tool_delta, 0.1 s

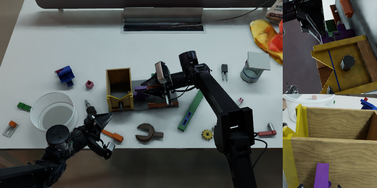R 9 772 487, -97 22 -12, -13 0 99, 28. L -111 735 351, 67 22 71, -23 97 -7, 25. Camera 852, 0 86 51, 100 0 0

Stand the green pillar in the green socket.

R500500500500500500501 L500500500500500500501
